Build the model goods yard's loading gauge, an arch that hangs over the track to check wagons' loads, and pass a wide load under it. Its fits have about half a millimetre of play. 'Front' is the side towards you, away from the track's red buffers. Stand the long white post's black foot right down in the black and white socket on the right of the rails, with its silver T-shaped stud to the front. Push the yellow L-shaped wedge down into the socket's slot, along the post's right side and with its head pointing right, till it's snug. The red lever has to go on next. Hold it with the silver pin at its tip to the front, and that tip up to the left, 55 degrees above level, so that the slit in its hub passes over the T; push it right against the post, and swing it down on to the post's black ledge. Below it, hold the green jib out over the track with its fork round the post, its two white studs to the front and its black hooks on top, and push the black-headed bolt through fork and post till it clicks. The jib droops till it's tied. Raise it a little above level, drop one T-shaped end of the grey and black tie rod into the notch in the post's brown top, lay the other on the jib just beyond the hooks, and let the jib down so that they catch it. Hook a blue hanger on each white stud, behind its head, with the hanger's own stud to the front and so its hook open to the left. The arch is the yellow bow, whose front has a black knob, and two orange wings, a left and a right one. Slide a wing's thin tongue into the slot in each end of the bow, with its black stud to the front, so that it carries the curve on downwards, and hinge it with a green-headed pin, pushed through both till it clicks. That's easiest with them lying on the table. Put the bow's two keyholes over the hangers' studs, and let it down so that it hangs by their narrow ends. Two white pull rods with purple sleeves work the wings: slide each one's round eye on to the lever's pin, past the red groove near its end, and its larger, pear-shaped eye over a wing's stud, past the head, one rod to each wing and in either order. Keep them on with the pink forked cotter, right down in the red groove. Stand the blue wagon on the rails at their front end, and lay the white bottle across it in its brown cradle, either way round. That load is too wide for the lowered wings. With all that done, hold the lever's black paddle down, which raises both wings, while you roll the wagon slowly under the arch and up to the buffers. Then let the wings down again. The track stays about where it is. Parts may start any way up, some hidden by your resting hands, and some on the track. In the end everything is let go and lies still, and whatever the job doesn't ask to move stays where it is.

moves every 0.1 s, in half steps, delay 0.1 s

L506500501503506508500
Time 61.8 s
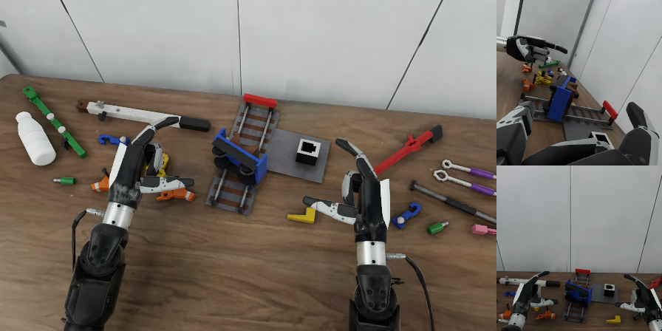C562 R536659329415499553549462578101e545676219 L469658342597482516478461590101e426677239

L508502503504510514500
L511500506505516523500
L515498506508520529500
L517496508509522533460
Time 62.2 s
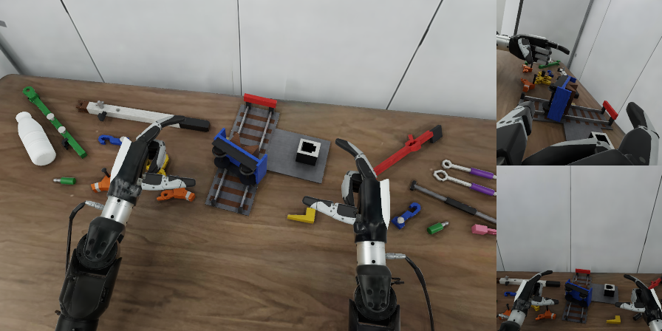C562 R536658329415499553549462578101e545676219 L472657342600494506492457590101e422675243

L518496510509522533460
L518496510507522533472
L518496510507520535489
L520496511505518536500
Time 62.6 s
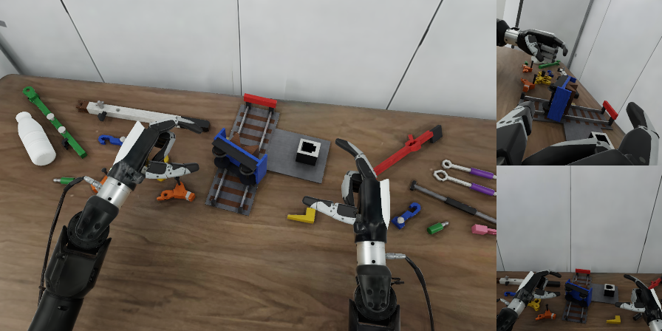C562 R536658329415499553549462578101e545676219 L477657343599513492513453587051e415671251

L520496511503516536500
L522494511503514538500
L522492511503514538500
L523488509503514536500
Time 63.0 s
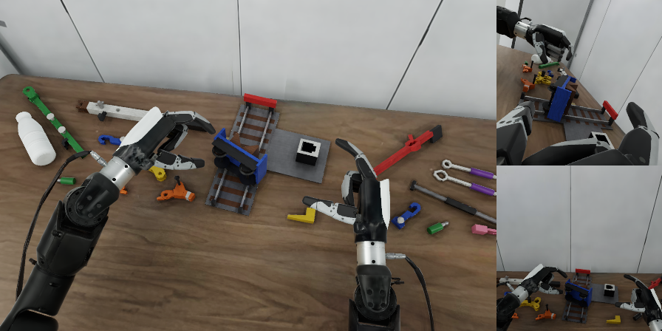C562 R536658329415499553549462578101e545676219 L481658344591537482534459585049e411664261

L523488509503512538500
L524488511501510538500
L526488510501508538500e526462551
L528486510501504538500e537464549
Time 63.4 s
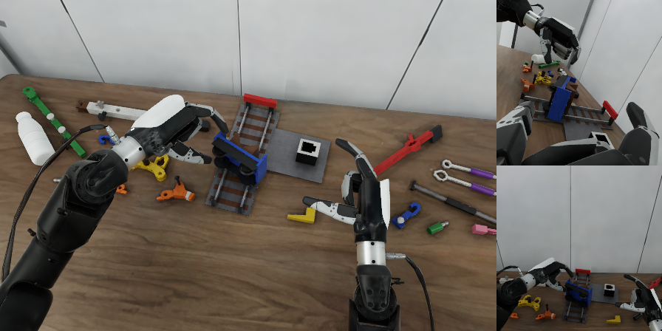C562 R536658329415499553549462578101e545676219 L485658345576560475550470581049e411656271

L535484507497504535500
L539484504497502535500
L538484509497500537500e592480533
L541494502494500525500
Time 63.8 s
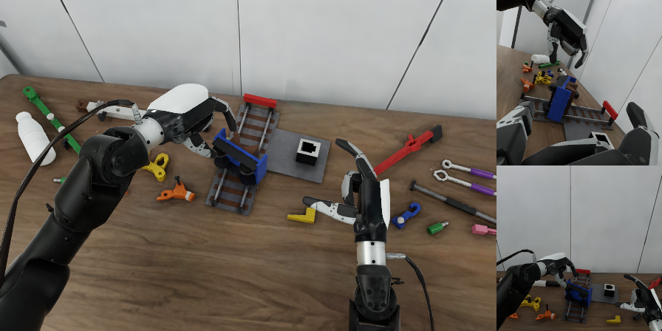C562 R536658329415499553549462578101e545676219 L489658347556579474556487582049e419650279

L538502499494500515500
L521508503498498512500e545496504
L512512500497498507500
L508516499
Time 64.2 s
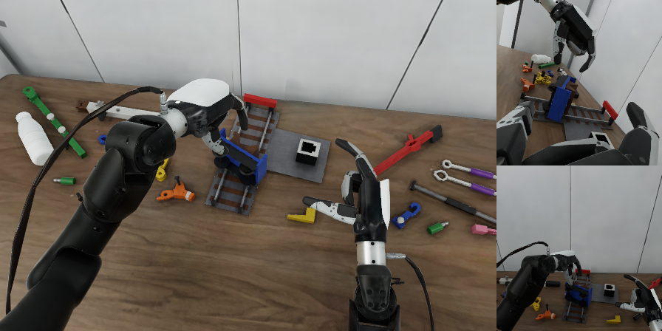C562 R536658329415499553549462578101e545676219 L494658347547584472556496582049e431648282

L502520502499500504500
L500522502e532518485
L500520500e540522480
L509514493
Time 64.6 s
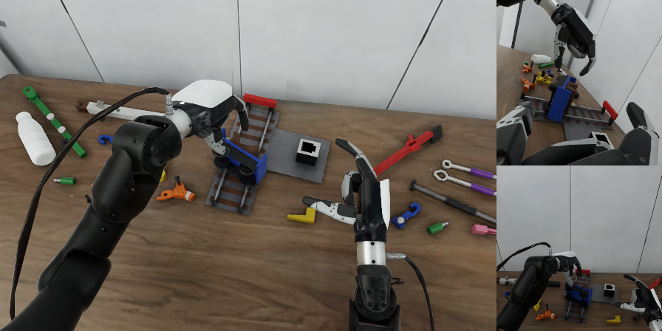C562 R536658329415499553549462578101e545676219 L494660349545585473556497583049e434649281

L503512495
L498508498
L496506501
L498506500
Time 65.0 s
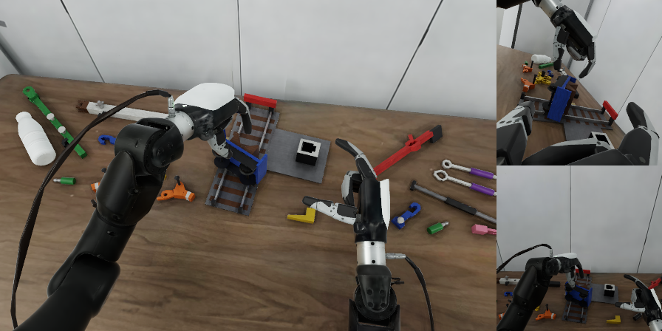C562 R536658329415499553549462578101e545676219 L495661348546584472557497582049e437651279

L498504500
hold
hold
hold
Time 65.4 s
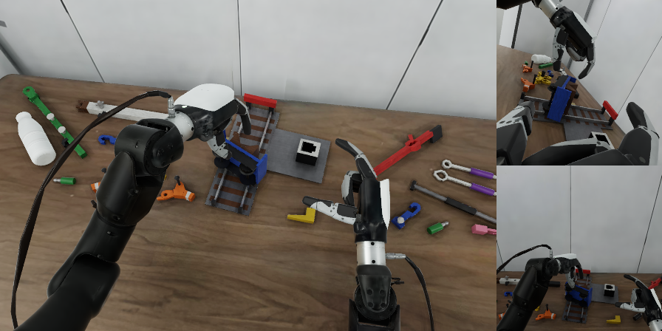C562 R536658329415499553549462578101e545676219 L495662348545584472556497582049e437651279

hold
L500510500
L500520502
L500532500498498502500
L500536500e521520479
L502532498e525520478
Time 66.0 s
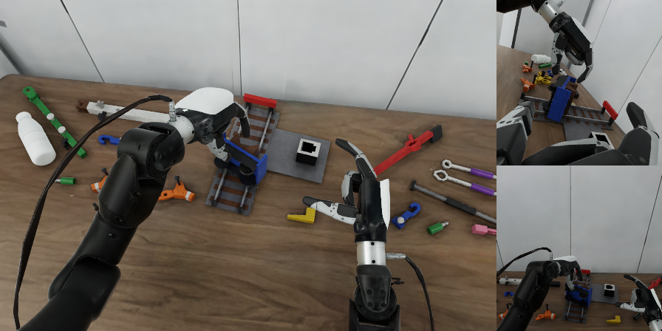C562 R536658329415499553549462578101e545676219 L494666348543586472556499583049e438653277

L507528493
L504520497
L500518500
L500510500500500500476
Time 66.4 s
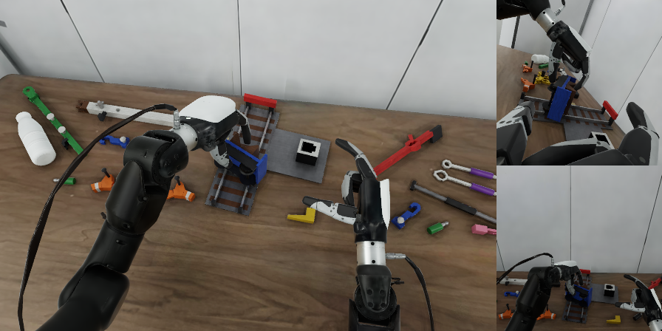C562 R536658329415499553549462578101e545676219 L495671348544585471556499583049e440655275

L500504498500500500476e517506491
L500500498500500500470e517504493
L504498497497500496474
L504498497500500498474
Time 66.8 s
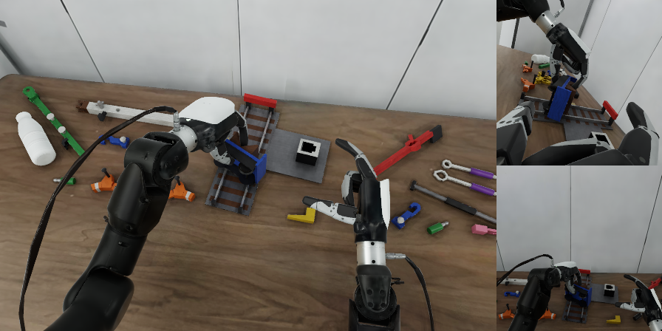C562 R536658329415499553549462578101e545676219 L494672348544585472556499583030e442656274

L504498499500500500474
hold
hold
hold
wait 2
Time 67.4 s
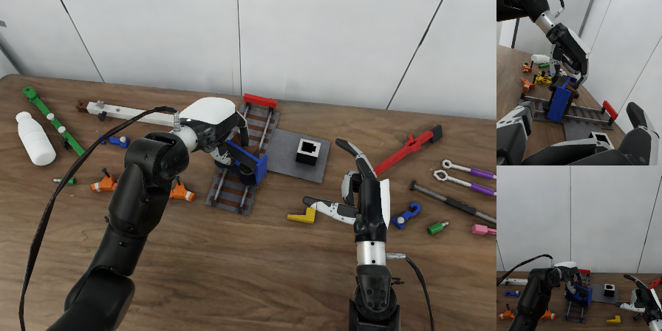C562 R536658329415499553549462578101e545676219 L495672348544585472556499583030e442656274

L500486500
L500476502502500498490
L500462498
L497446494
L499440494
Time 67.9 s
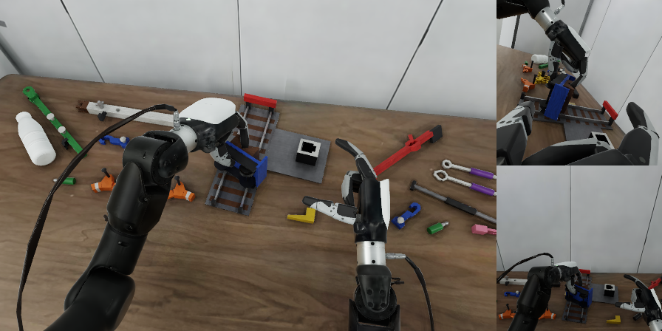C562 R536658329415499553549462578101e545676219 L495669346544584469556501583030e443655274

L497442496e516486510
L496462501e515492506
L500478502
L502490502
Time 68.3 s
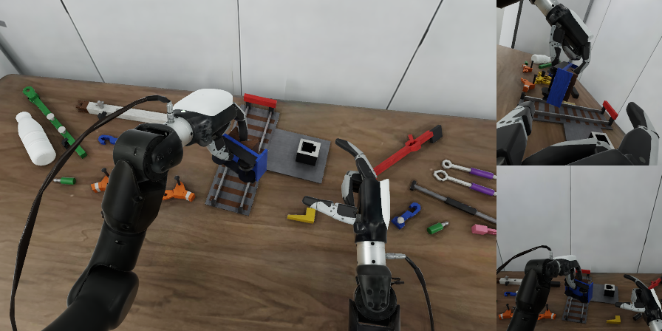C562 R536658329415499553549462578101e545676219 L495661345545584471556499583030e444654275

L498492502
L499492504
L499494504
L498496502
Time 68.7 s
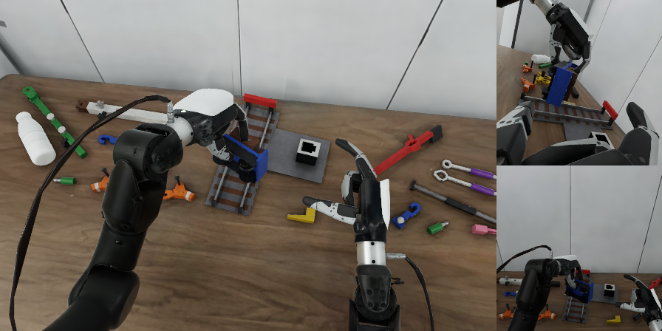C562 R536658329415499553549462578101e545676219 L495661345545584471556499583030e445654275

hold
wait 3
R496476488505496495500 L499482492505506493490
R491450477510492488500 L499466482508510487490
R487420466518490481500 L500450470513514478490
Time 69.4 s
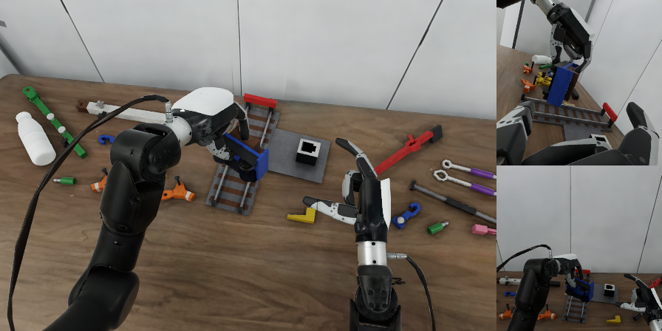C562 R535654327414499551546458578101e546676219 L496657343547583472559494581030e444655275

R484406458521488477500 L497444462514516474490
R481400452523486475487 L494438458514518472490
R481400452522484473487 L492436459514520472490
R482408456522484471500 L492432459512520472490e450504501
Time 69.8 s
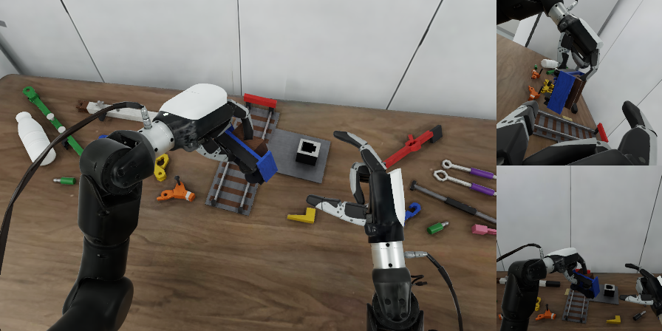C562 R533638320411506545534443575091e552675218 L497646336558577472566477572030e441657273

R482412462524484470500 L492430459510520472490e442498506
R481424468526484470500 L488430461508520475490
R482434472526486470500 L492428461506522475490
R480440475524486468500 L496422458502524473490e464484517
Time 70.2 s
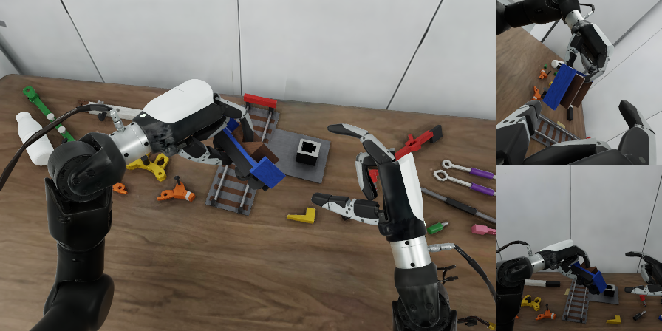C562 R530622314409517537515428568089e563671222 L497631326567566466570459558030e434657274

R480442473523486466500 L498416456500524472490e459478522
R480442473525486466500 L494416460499522476490
R480442475525486466500 L496418460495524477490
R480442475523486464500 L499424464493520479490e481472525
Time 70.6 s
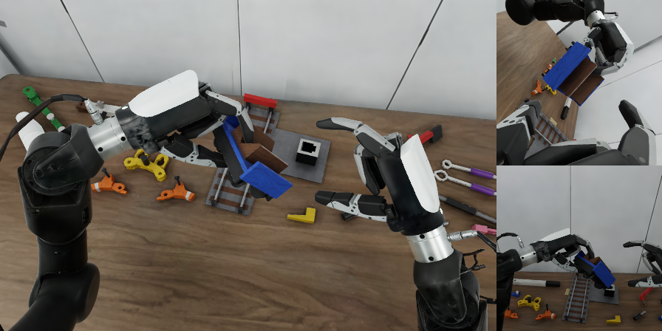C562 R526611309410530533492418556089e572665228 L498615316570553453571446545030e429653277

R480440475523488464500 L500436472491516483490e471472522
R480438473525488464500 L496470488495508495490
R480438473525488464500 L498490500
R480444475523488464500
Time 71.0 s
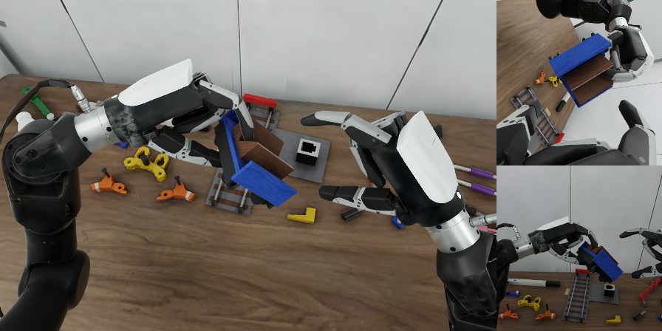C562 R522600305417546531469415543089e582655236 L498604311570545444570440539030e426649281

R480448477523490464500 Le468492503
R479464483523490464500 Le462492501
R480476489523492464500 L497508505
R481496497521494463500
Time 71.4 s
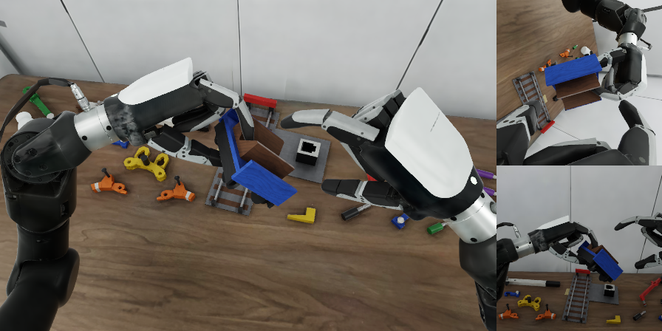C562 R518592301427559533447420528089e588643244 L498604311570545444570440539030e423648281

R484506502519494463500
R485514506514496472500 Le476494501
R487514508511498480500 Le474492502
R487514506506498487500 L498504502
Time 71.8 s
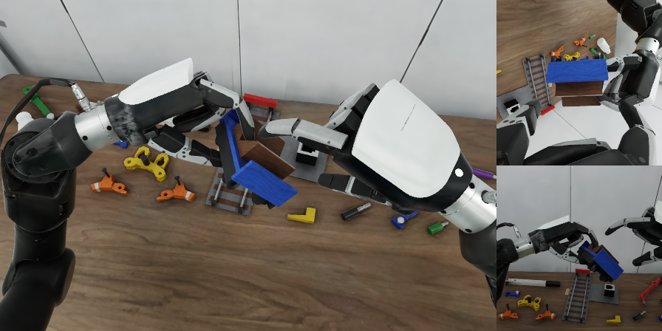C562 R515593301440569539431430517089e591636248 L498604310570544444570440539030e421647281

R490510503503498492500
R493508505e506488501
R491512505501498496500e508490499
R491512507
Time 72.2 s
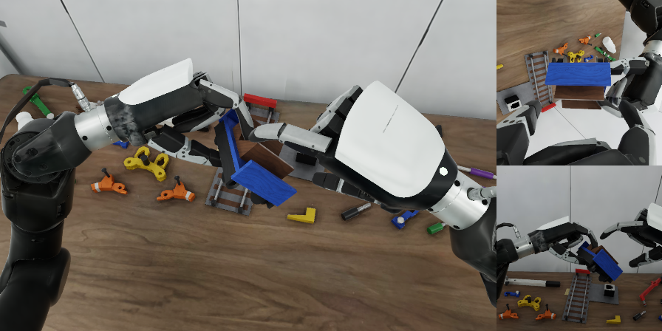C562 R513595302443571540427433515089e591634249 L498604311570545444570441540030e420647281

R491512507
R494506503 Le486494502
R496502501 Le488496502
Re508492497
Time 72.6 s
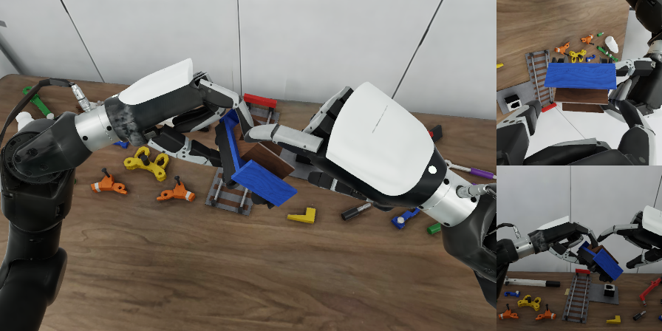C562 R512597303444572540426434515089e591634249 L498604310570544444570441540030e419647281

Re508492497
hold
hold
hold
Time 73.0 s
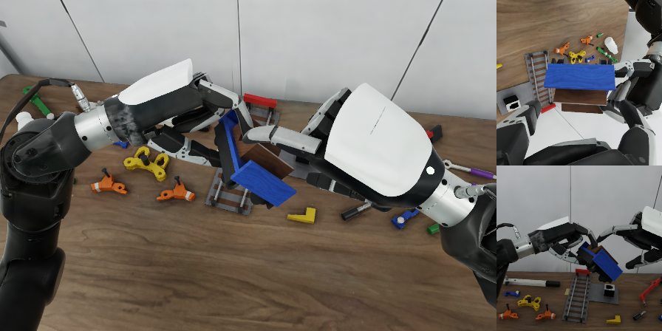C562 R511597303443572540426434514089e591633249 L498604310570544444570441540030e418647281

R492506503500502498500
R484512504
R478516503498502498500
R476518501
R484514500
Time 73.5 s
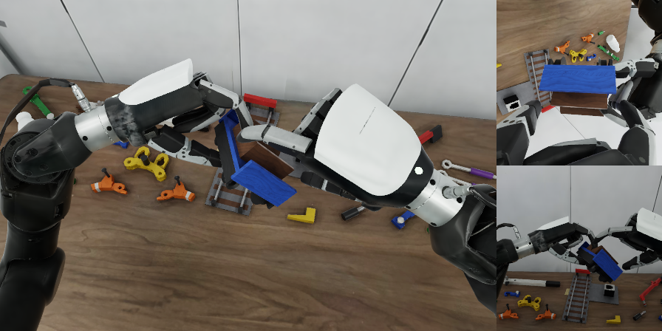C562 R509599304445573541426435515089e590634250 L498604311570544444570441540030e418647281

R488514502e504496499
R491514505e506494497
R493516505
R493514507
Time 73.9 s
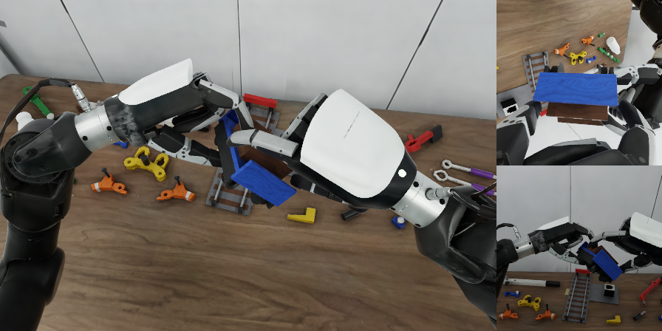C562 R507602304445573541425436515089e589635250 L498604311570545444570441540030e418647281

R491512507
R492510503
R496504499498500500460e508492499
R498500500498502500460e512486496
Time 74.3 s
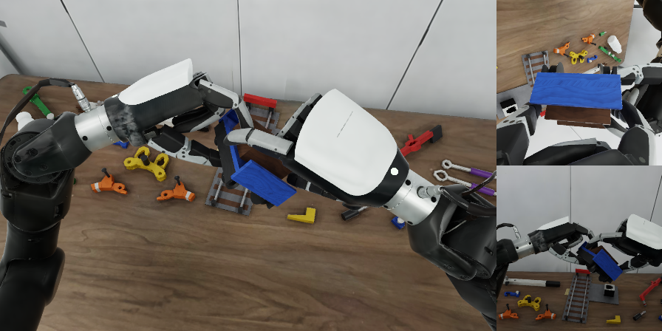C562 R506603305445573541425435515076e589635251 L498604311570545444570441540030e418647281

R500502500500502498460
R500502498500500500460
R500502498500500500460
hold
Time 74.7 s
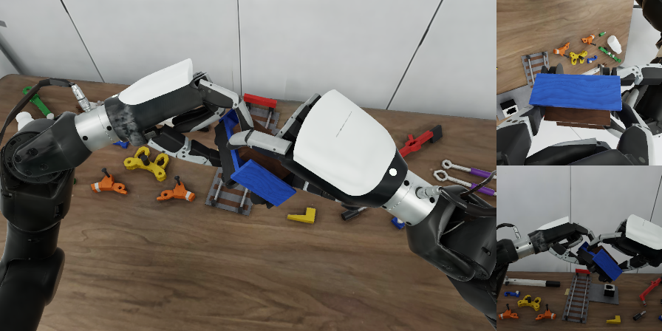C562 R506603305445573541425435516076e590634250 L498604311570544444570441540030e418647281

hold
Re508490499
Re508492499
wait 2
L500498500500500500519
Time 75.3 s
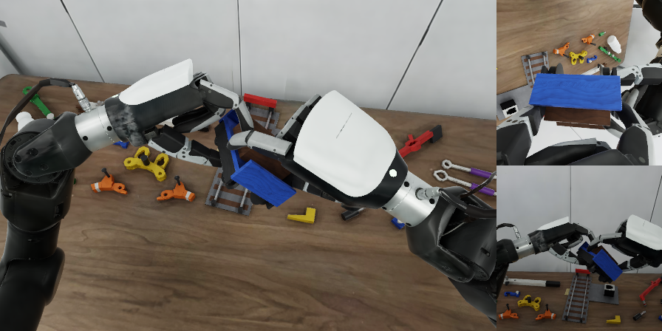C562 R506603305445573541426435516076e591633250 L498604311570545444570441540030e418647281

L500500500500500500519
L500500500500500500515
L502502500500500500506
L497500505
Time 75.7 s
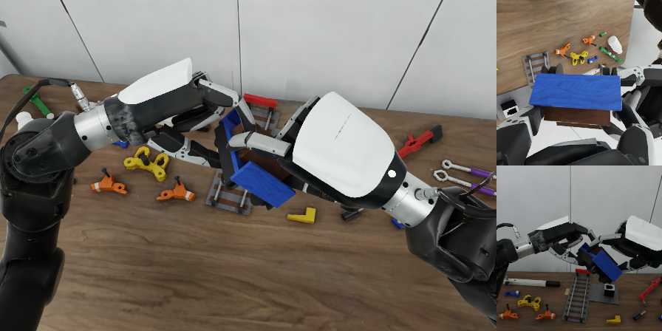C562 R505603305446573540425436516076e591633250 L498604311570544444570441540038e418646281

L489496508
L482490513
L478488517
L478488517e475478510
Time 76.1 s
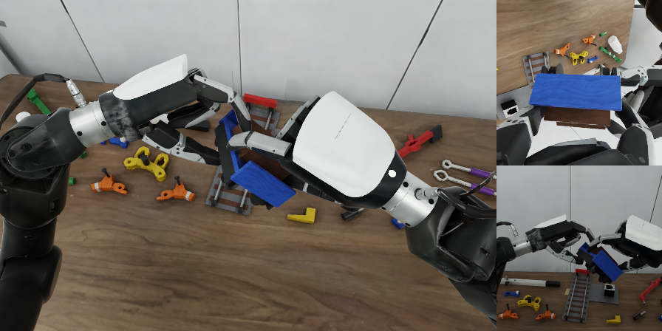C562 R505603305446573541425436516076e591633250 L496603312570544443570441540039e417645282

L485492510e477482507
L489496510
L491498507
L491498507
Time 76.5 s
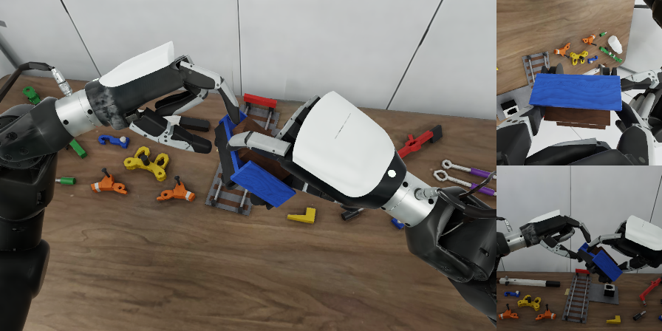C562 R505603305446573541425436516076e591633250 L493601315571544444569440541039e413643283

L489496508
L489496508
L491498505e482486505
L496500501e484488502
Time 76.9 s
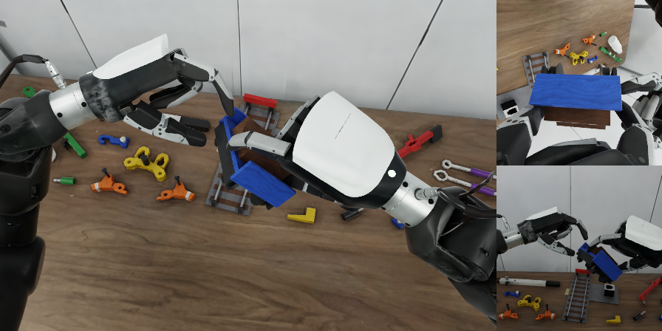C562 R505603305446573541425436516076e591633250 L491599316571543444569440541039e412641284

L498504500
L500504498
hold
hold
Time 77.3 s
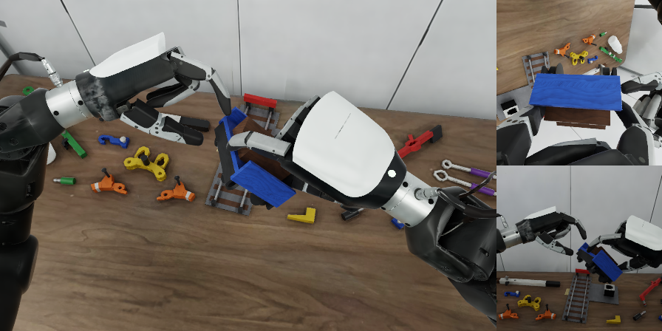C562 R505603305446573541425436516076e591633250 L491599316570544444569440540039e410640284

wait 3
R493520497501504492490
R487542494500508484490
R478564491497510478490
R475574492497510476490
R478556491497506482490
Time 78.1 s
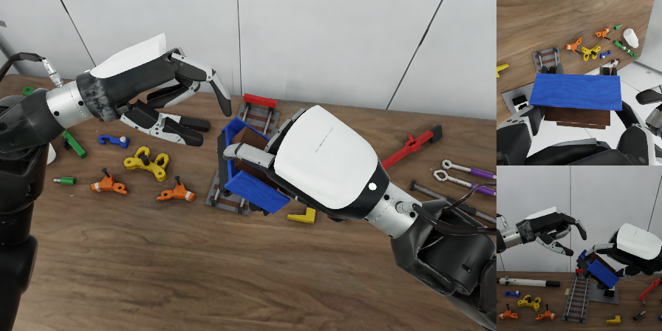C562 R504611306458579545419445521076e590634250 L491599316570544444570440540039e410640284

R480554499499504482490
R480560513501508476490
R481554511499506480490
R477552511501504480490
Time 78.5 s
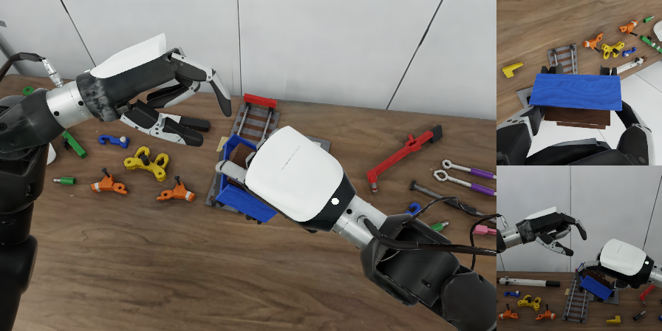C562 R501623307474584547413458527076e587636252 L491599316570544444570440540039e410640284

R481558521503506477490
R480552517499504482490
R481556519501504480490
R482560527506506473490
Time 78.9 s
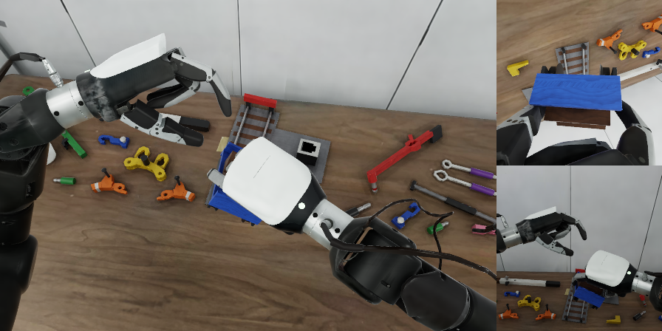C562 R498633311488586550409470530076e582638255 L491599316570544444570440540039e410640284

R481552519503502479490
R478554517503502479490
R482558527508504473490
R482550519503502479490
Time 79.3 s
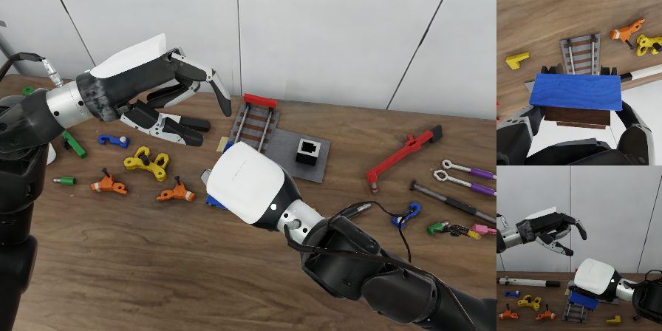C562 R495643316504584555407483533076e577639258 L491599316570544444570440540039e410640284

R481552523503500479490
R483552537511500476490
R482548531507500479490
R483550533507498481490
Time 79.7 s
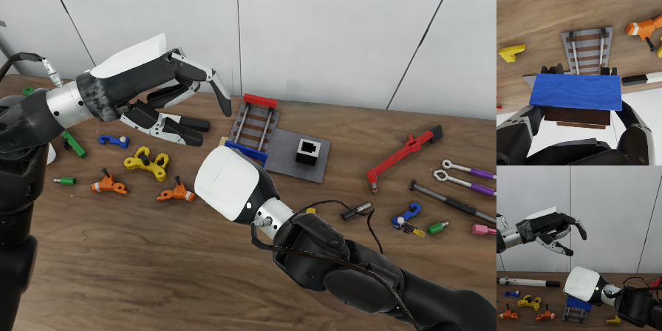C562 R493653322518579558406496535076e571641261 L491599316570544444570440540039e410640284

R486546540509498480490
R490546540508500483490
R491528523505500489490
R492524515503500493490
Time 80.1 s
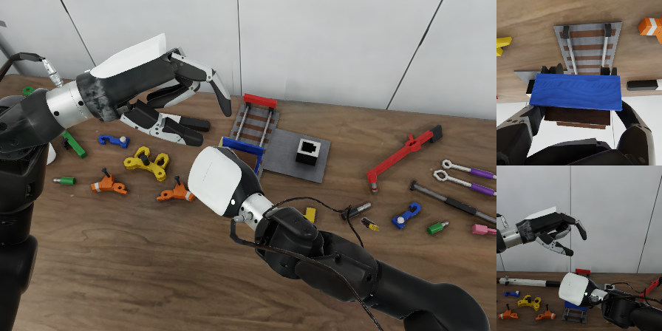C562 R491662329528573562407506535076e566642264 L491599316570544444570440540039e410640284

R492524515505498493490
R494528515503498493490
R495528511501500494490
R495522509
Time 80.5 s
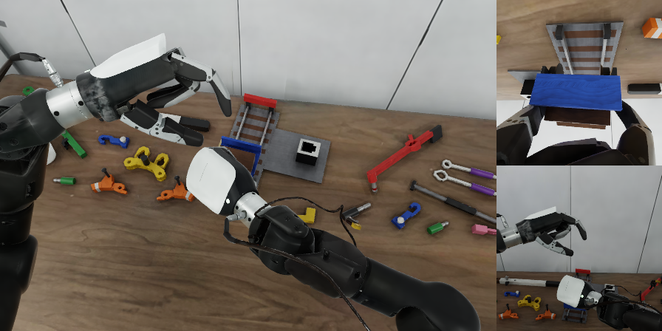C562 R491666332531570564407509536076e564643264 L491599316570544444570440540039e410640284

R495514505
R496514503502498498490
R496516501
R496520499
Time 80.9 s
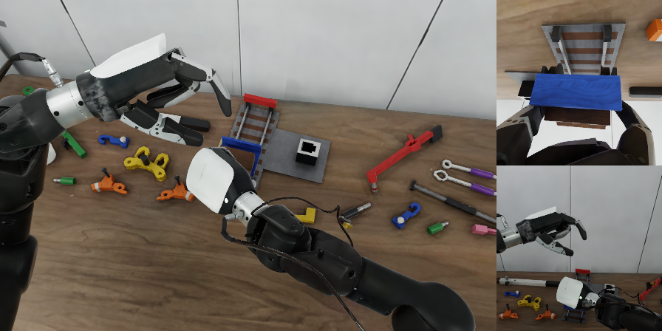C562 R490668333532569565407510535076e563643264 L491599316570544444570440540039e410640284

R496520499
R498514498
R498508498
R496502501
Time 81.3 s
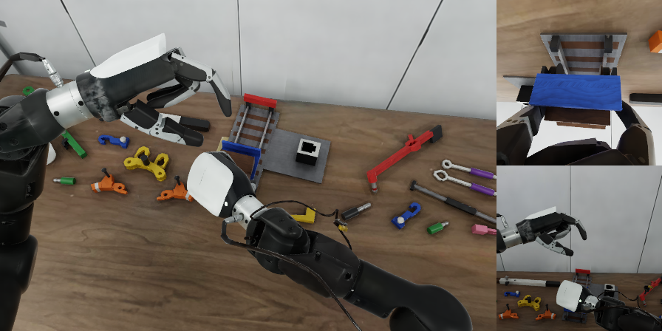C562 R490671333532569564407511535076e562644263 L491599316570544444570440540039e410640284

hold
hold
hold
hold
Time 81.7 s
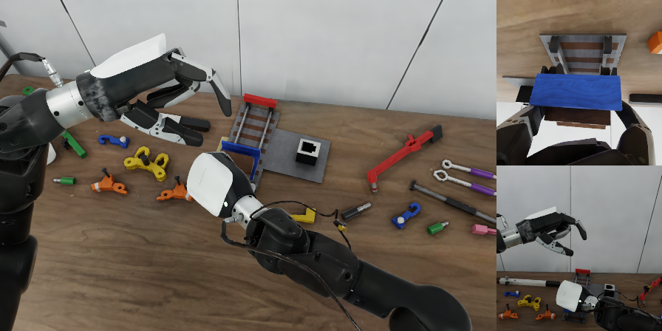C562 R490671333532569565407511535076e562644263 L491599316570544444570440540039e410640284

hold
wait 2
R502504502
R505510505502502500490
R507514505
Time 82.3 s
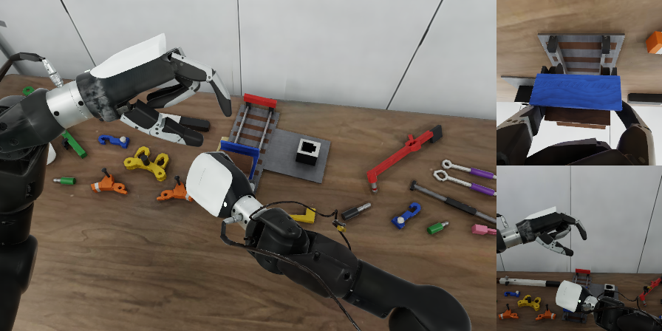C562 R490671334532568566407510535076e562645263 L491599316570544444570440540039e410640284

R507516503
R504512501
R502506500
hold
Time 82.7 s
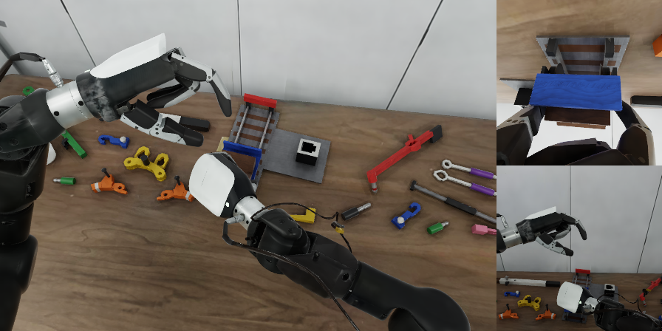C562 R491673334533569565407511535076e562645263 L491599316570544444570440540039e410640284

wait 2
R500504500
R500506500
R500508500
R500510500
R502510500
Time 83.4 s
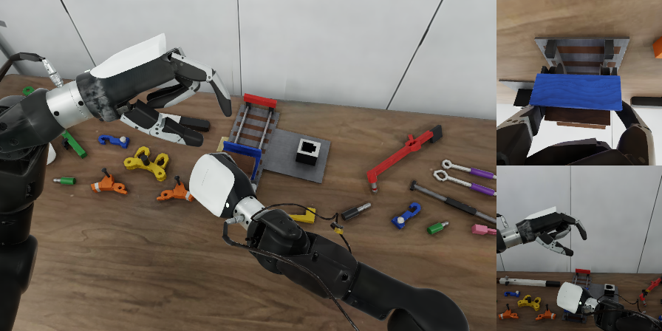C562 R490674334532568565407510535076e562646262 L491599316570544444570440540039e410640284

R502510500
R502510500502500500490
R500510498
R499510496
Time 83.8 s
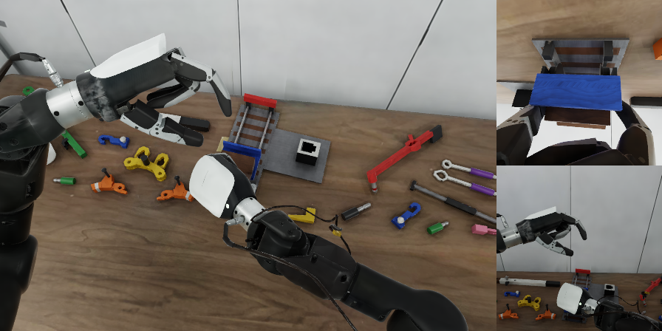C562 R490675335532567567407509535076e562646262 L491599316570544444570440540039e410640284

R499508496
R499506496
R499508496
R499508496
R500506498
R500500500
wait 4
R502498500500500500527 L488518516499494508500
